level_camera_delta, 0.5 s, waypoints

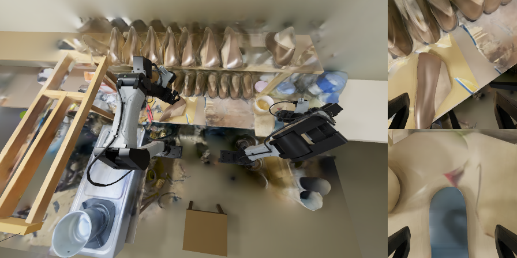R 545 633 286, 14 83 55, 98 -3 -20, 88. L -134 487 352, 42 82 39, 80 -14 -58, 89. Camera 718, -4 95 31, 100 4 0

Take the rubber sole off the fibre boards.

R500533507499501503501 L500500500500500500499
